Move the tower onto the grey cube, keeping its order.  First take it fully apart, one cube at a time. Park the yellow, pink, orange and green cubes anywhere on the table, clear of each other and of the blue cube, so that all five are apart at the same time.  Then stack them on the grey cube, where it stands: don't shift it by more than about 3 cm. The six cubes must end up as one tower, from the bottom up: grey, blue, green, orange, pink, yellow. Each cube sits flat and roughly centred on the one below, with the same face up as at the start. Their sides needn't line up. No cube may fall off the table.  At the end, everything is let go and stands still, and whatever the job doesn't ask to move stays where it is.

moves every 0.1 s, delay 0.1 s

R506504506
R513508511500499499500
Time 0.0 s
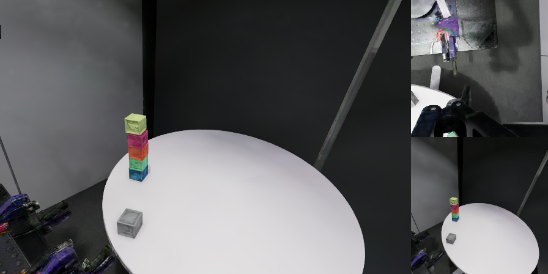C527 R382533374476597496427485566088e361467263

R527517523501497498500
R540525534501495497500
R552532543501492496500
R559537550500491496500
R562538554500489495500
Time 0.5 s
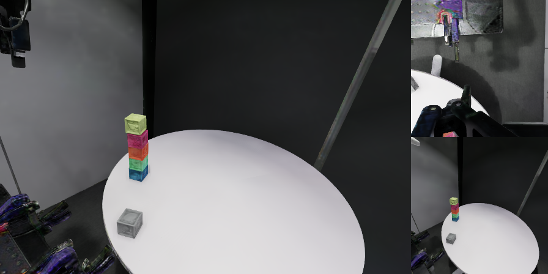C527 R392540382481598499424486563088e364463271

R563537557500488495500
R563536558500487494500
R564535559501486494500
R564535559501486494500
R564535559501486494500
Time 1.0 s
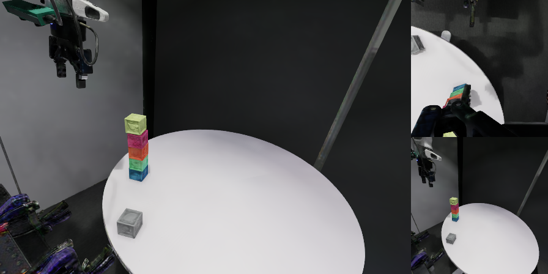C527 R414554400490599498415492552088e375456293

R564536559501487494500
R564537560501488494500
R561535557501490495500
R558533554501491496500
R548526545500493497500
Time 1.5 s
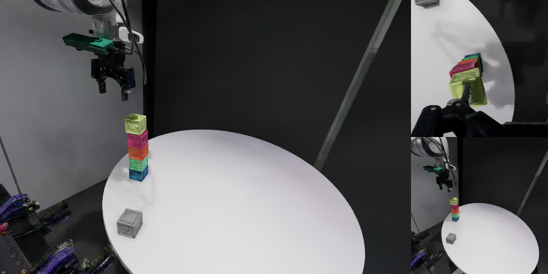C527 R436567417498600500409498541088e390457315

R539520537500494498500
R526511525500496499500
R516504517501497499500
R511500510
R508497506
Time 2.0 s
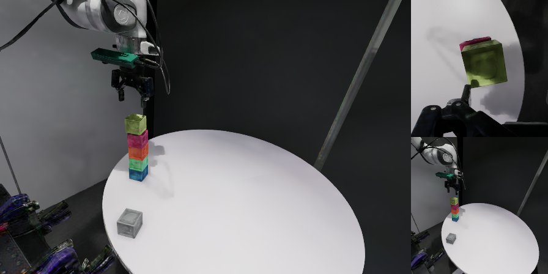C527 R445574426499600499407499537088e399461326

R507497505
R507498504
R506499503
R505500502
R503501502
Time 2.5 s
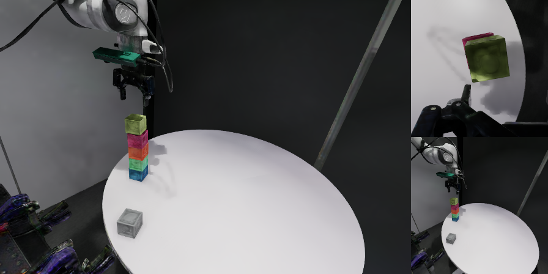C527 R447573427500600500407500536088e399461327

R501502502
hold
hold
hold
hold
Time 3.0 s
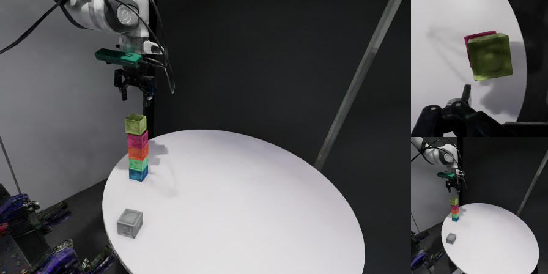C527 R448573428500600500406500535088e399461327

hold
hold
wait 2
R503504490500494500500
R506509481500488500500
R507523475500484500500
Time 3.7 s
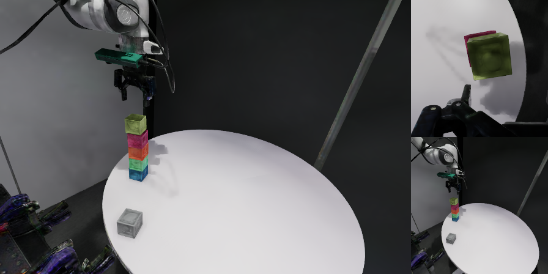C527 R448574428500600500405500532088e400461327

R507534471500483500500
R503537476500488500500
R500536484500493500500
R499529491500497500500
R499523495
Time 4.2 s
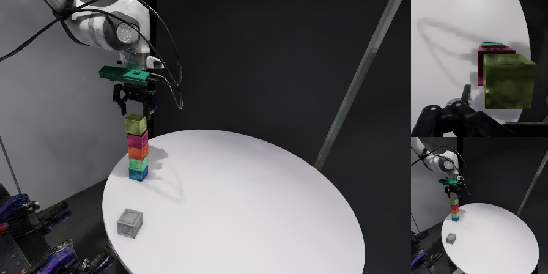C527 R450586421500600499402500517088e401462328

R499514496
R500508497
R500503496
R500501496
R500501496
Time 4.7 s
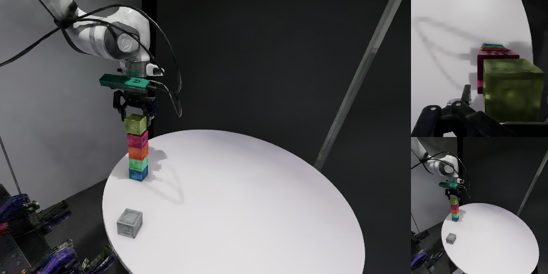C527 R450589421500600499401500517088e402463330

R499501496
R499501496
R499500496
R499499497
R499498498
R498497499
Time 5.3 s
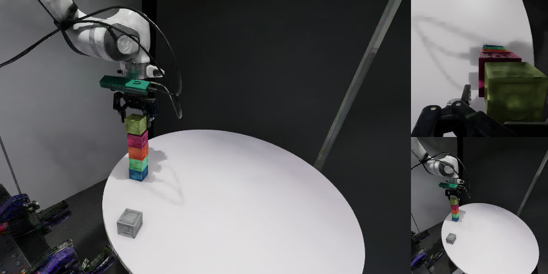C527 R450590420500600499401500517088e402463329

R498497500
R498498500
hold
hold
hold
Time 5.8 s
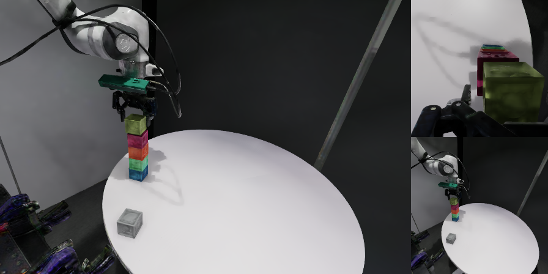C527 R449589420500600500401500517088e402463329

hold
hold
R500500501500500500460
R500500501500500500460
R500500501500500500460
R500500501500500500460
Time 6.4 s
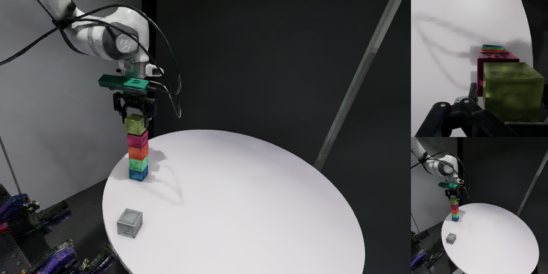C527 R449589420500600500401500517071e402462329

R500500501500500500460
R500500501500500500460
R501491500500500500460
R503481500500500500460
R517472499500500500460
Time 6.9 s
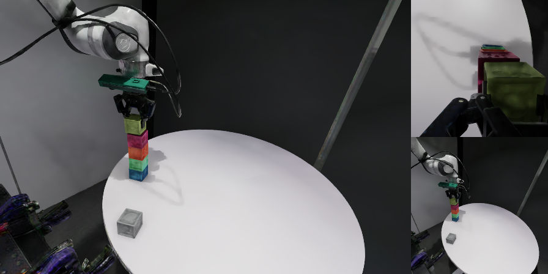C527 R450589420500600500401500517049e402462328

R532465498
R554475495
R572488494
R582508494498500502490
R586525497497500503490
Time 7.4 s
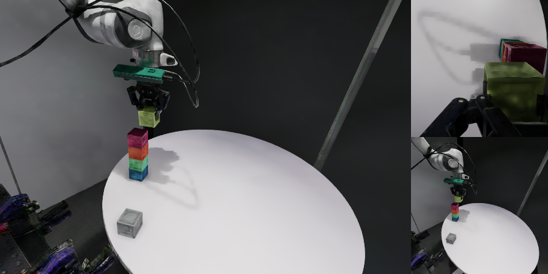C527 R465579418503600502402502517049e404463327

R584540501497499503490
R582549504497499503490
R578556506498499503490
R576560508498499502490
R572565509
